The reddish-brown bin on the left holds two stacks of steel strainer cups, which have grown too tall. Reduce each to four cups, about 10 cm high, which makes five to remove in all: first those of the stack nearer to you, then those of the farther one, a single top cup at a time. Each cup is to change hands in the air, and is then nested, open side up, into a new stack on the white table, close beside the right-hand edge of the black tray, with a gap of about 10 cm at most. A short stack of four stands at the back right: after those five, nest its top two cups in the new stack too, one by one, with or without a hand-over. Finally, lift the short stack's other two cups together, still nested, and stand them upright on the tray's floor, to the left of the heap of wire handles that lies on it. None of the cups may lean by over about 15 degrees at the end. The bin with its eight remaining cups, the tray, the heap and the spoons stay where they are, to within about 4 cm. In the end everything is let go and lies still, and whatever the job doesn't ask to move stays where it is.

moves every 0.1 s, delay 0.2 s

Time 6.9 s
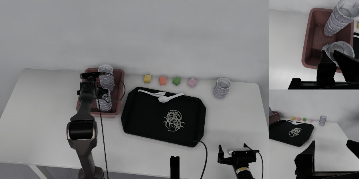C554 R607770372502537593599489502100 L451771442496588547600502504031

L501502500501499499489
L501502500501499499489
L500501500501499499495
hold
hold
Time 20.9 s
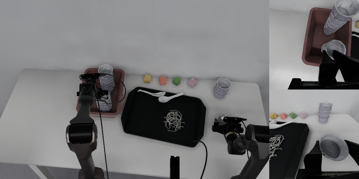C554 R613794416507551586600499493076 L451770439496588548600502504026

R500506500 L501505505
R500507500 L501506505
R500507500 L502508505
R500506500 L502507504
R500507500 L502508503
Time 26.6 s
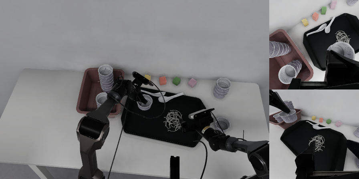C554 R565775413465549580592500540099 L508768434532588535572502430005

R466497499499489498500 L536508496500513498496
R474499500499492498500 L528507496499511499496
R479499500499493499500 L523506497499509499496
R483500500499494499500 L520505497499508499496
R485500500499495499500 L518505496498506499496
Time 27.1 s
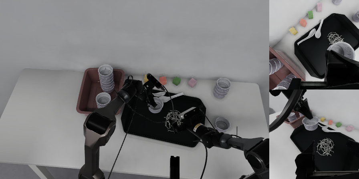C554 R552773412455549575586499552099 L521770433539587530558503418005

R487501500499496498500 L516505496498506499496
R489501501499496498500 L513505497498505500496
R491501501499497498500 L512505497498505500496
R491501501499497499500 L512504497498504499496
R491501501499497499500 L512504497499504499496
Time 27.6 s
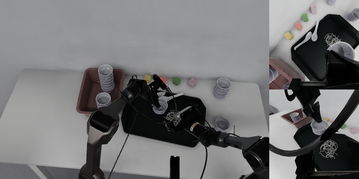C554 R548772412452550572583499556099 L527772432541587527551502414005

R492501501499497499500 L510504497499503499496
R494501501500498498500 L507503497
R496502501 L505502499
R497502501 L504502499
R498502502 L504502499
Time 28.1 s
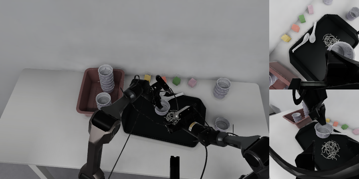C554 R545772412450550571582499558099 L530772431542587525548502412005

R498502502 L504502499
R499501502 L503501500
hold
hold
hold
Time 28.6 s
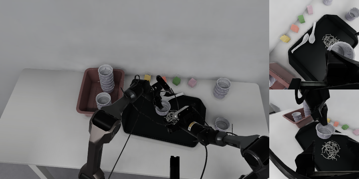C554 R545772412450550571581498558099 L531773431542587524547501412005

hold
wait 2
R494501506
R487502513
R480502520
R476502523499499501500
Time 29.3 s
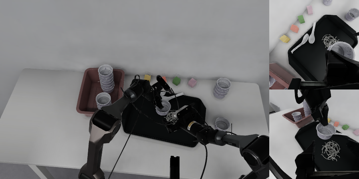C554 R544773414450551571581498559099 L531773431543587524547501412005

R478501522
R481501518
R485501515
R487501513
R492501508500500500491
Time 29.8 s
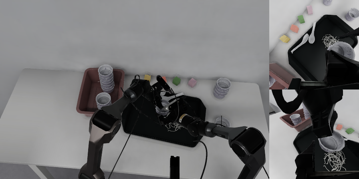C554 R536774423450551570581499559099 L531773431543587524547501412005

R496500503500500500491
R498500500500500500495
R498499499
R498499499
R498499499
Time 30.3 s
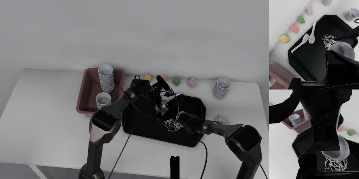C554 R533774426450551570581498559091 L531773431543587524547501412005

R499499499500500500475
R500499499500500500475
R500500500500500500487
R499499499500500500491
R499499499500500500491
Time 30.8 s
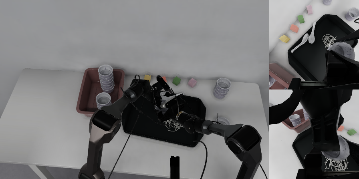C554 R533774426450551570581499559076 L531773431542587524547501412005

R499499499500500500491
L500500500500500500518
L500499500500500500518
L496492499500500500512
R501498501 L492486498
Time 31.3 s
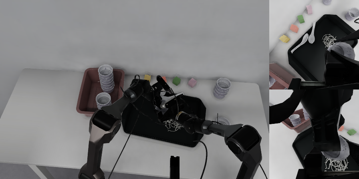C554 R533774426450551570581498559076 L531773431542587523547501412015

R502498502 L487478496
R501498502 L482471496
R509500501500502500490 L472474505501494500500
R516501500500504500490 L464479513501489500500
R515501499500503500490 L470487512500489500500
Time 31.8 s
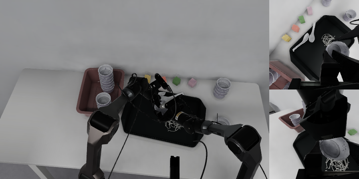C554 R533774425450552570581499559076 L528767431543587523547500412021

R525504499499506500490 L468491514500488501500
R534505499499508500490 L465492515500486502500
R536505498499509500490 L464492516500486501500
R540505498499510500490 L461491518500485501505
R543505498499511500490 L460490519500485501505
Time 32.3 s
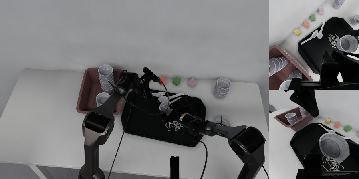C554 R541776424455553571584499554076 L516763437539587530561500421021

R543505498499511500490 L462490518500485501500
R544505498499511500490 L461490519501485501500
R545505497499512499490 L460490519500484501500
R543505497499511499490 L462491518500485501500
R544506497499511499490 L461493518500485502500
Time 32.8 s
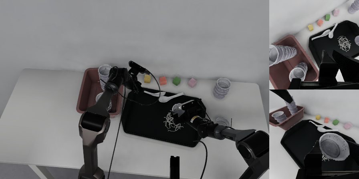C554 R557778423465556575591500541076 L502760446532587538576500435025

R546507497499511500490 L460497519499484502500
R543506496499511500490 L462500518498485502500
R543506496499511500490 L461500518498484501500
R543506496499511499490 L460500519498484501500
R542506496499510499490 L462500518499485501500
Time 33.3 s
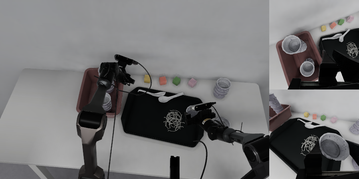C554 R574780421478559578596501527076 L487757454523587544588501453025

R542506495499510499490 L461501518499485502500
R543506495499510499490 L460502518499484502500
R541506494499510499490 L462502517499485502500
R541507494498510500490 L461502517498484501500
R538507494498509500490 L463502516498485501500
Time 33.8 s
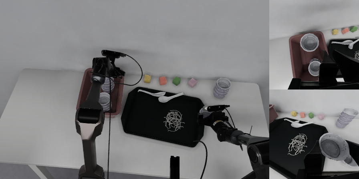C554 R591782420491561579599500512076 L473756463513587548596501473025

R534507494498508500490 L466502514498487501500
R527507494498506499490 L472502510499489501500
R522506494498505499490 L476502508499491502500
R518506494498504500490 L480502507499492502500
R514506494498503500490 L482502506499493501500
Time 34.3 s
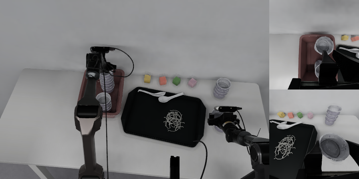C554 R605784419501562579600499500076 L462757470505587549599500490025

R511506494498503500490 L484502504499494501500
R510506494 L485501503499495501500
R510507494498502500490 L486501503499495502500
R510507494498502500490 L486501502498495502500
R509507494498502500490 L486501502498495501500
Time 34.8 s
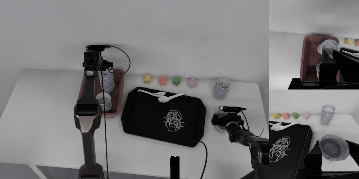C554 R611784418504562578600499495076 L457757473501587549600500497025

R506506494 L488501501499496501500
R504506495 L491502500
R502506495 L494501499
R501506495 L494501499
R501506495 L494501499
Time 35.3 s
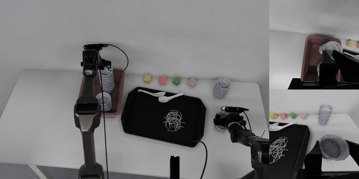C554 R613784418506562578600499493076 L455757474499587549600500501025

R501506495 L495501499
R501505496 L495501499
R500503498 L497501499
L498501499
hold
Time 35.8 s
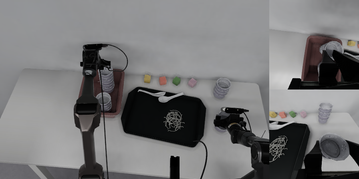C554 R613785417506563577600499493076 L454757474498587549600501502025

hold
hold
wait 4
R500504500
R500508501
R500511501 L500504501
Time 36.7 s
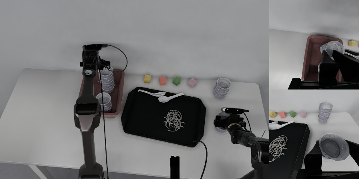C554 R613786417506563577600499493076 L453757474498588548600501502025

R500512501 L500508503
R500512501 L500510504
R500512500 L501510506
R500511500 L501512507
R500511501 L501513507500501500500
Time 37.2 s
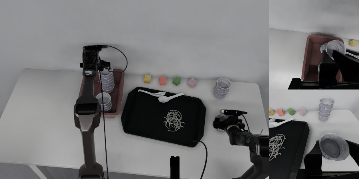C554 R613791417506564577600499493076 L453759474498588548600501502025

R500508505 L501514506
R501505510 L501514506
R501503508505500500490 L501513505
R501500506510500500490 L501512505
R500501501513500499490 L501508505
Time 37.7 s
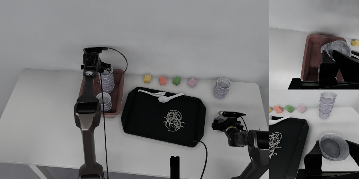C554 R613795418506564577600499493076 L453764475498588547600501503025

R500502498514500499490 L501505504
R500501496509500499490 L501502503
R499501494505500500490 L501501503
R500500495 L501501503501501501494
R500500496 L501501503501501500494
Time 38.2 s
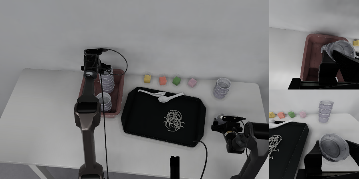C554 R613796418507551586600499493076 L453767475498588547600501503025

R500500498500500500525 L501501502501501500477
R499500499500500500525 L501501501501501500480
R500500499499500500516 L501500501500500500493
hold
hold
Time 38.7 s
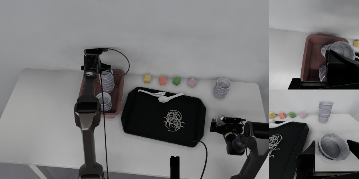C554 R613796417507550586600499493098 L453767476498588548600502502004

hold
hold
R499493498 L501491499
R499486497 L501481499
R499478496 L500468499502500500496
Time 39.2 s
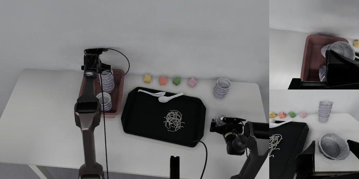C554 R613796417507551586600499493099 L453767476498588548600502502004

R500474494 L500460500505500500496
R499472493 L508461495506503500496
R499471493 L516463490507506501496
R491478495499498500500 L527471484505511500496
R483484498500495500500 L537481481503514500496
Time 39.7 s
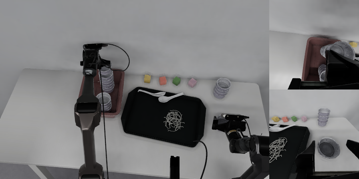C554 R613785415507550586600499493099 L453757476498587550600502501004

R478486500501494500500 L544488480502516500496
R473488502501492500500 L545493480502517499496
R468490502501491500500 L545494480502517499496
R465491503501490500500 L544494480503517499496
R475492503501493499500 L531493486503512499496
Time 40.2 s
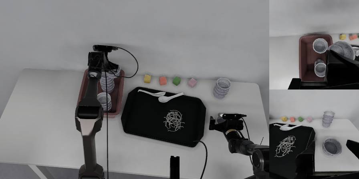C554 R605780413500552586600499500099 L467753467506587549598503482004

R475492504502493500500 L531495486503511499496
R471492503502492500500 L534498484503512499496
R466491503502490500500 L539501481502515499496
R475492504501493500500 L531498486502512498496
R475492503501493500500 L531500486502511498496
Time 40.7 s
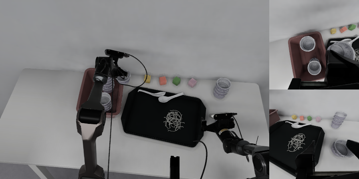C554 R593779412489552585599499513099 L480755460515587547593503464004

R471492503501492500500 L533502484503512498496
R465492502502490500500 L539505481503514499496
R474493503502492500500 L531501486503511499496
R473494503501492500500 L531501486502511498496
R469495503500492500500 L533503484502512498496
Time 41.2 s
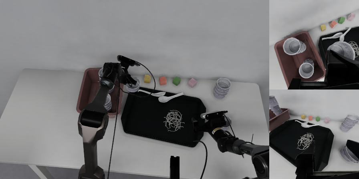C554 R582777412479551583597499525099 L492760453523588542585503448004

R463495502500490500500 L538506481502514498496
R473497502500492499500 L530503485502511498496
R473497502500492500500 L530502485502511498496
R469497502500491500500 L533503484502512498496
R463496501500490500500 L538506481502514498496
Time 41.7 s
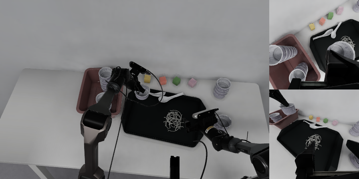C554 R571775412470551581593499535099 L504764446530588537576502435004

R471497501500492500500 L530503485502511498496
R471497501500492500500 L530505485501511498496
R470497501500491500500 L531507484501511499496
R468497501500491500500 L533509483500511499496
R471497501500492500500 L530510484500510499496
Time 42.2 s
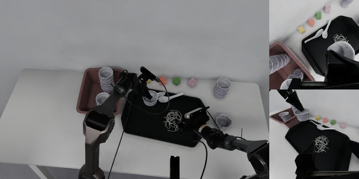C554 R560774412461551577589499546099 L515767440536588532564502423004

R476498501500493500500 L525509487500509499496
R480498501500494500500 L521507490500507499496
R483498501501495500500 L517506492500506498496
R485498501501496500500 L515504493500504498496
R487498501500497500500 L513502495500503498496
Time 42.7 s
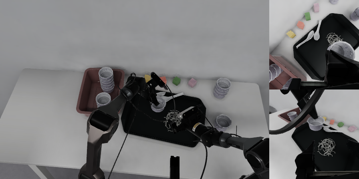C554 R551773412454551573584499554099 L525771434539588526553502415004

R488498502500497500500 L512503495500503499496
R488498502500497500500 L512503495500503499496
R488499501500497500500 L512501495500503498496
R489499501 L511500496501503498496
R492499502 L508498498
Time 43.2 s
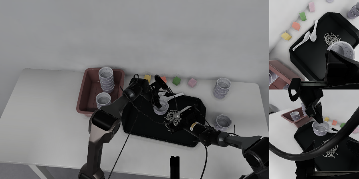C554 R547773412451551571582499557099 L528773432540589523549501413004

R494499502 L506498499
R495499502 L505498499
R495499502 L505498499
R495499502 L505498499
R496500502 L505498500
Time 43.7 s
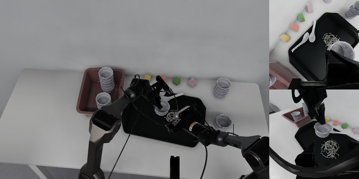C554 R546773412451551570582499558099 L530773431541588523547502412004

R498500501 L503499500
L502499500
hold
hold
hold
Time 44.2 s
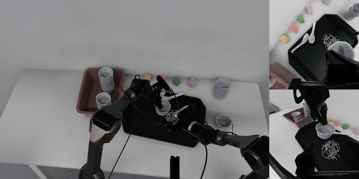C554 R545773413450551570581499558099 L531773431542588523547501412004

hold
R493501506
R487501512
R480502520501500500500
R477502525
R480502524
R484501520
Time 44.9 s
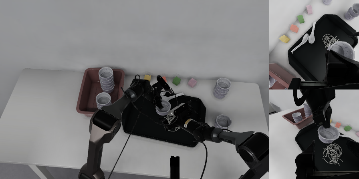C554 R540773417449550570581499559099 L531773431542588523547501412004

R488501517
R490501515
R494501510499500500491
R499501505499500500491
R501501502499501500495
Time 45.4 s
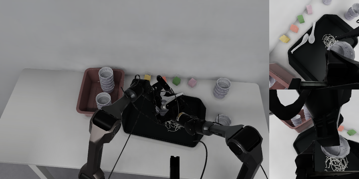C554 R533774425449550570581498559099 L531773431542588523547501412004

R502500501
R502500501
R503500502
R502499501500501500475
R502499501500501500475
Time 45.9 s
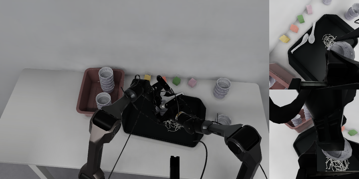C554 R532774425449551570580499560091 L531773431542588523547501412004

R500499500500500500487
R498499499501499500491
R498499499501499500491
R499499499500499500491
L500499500500500500518
L500499500500500500518
L496492499500500500513
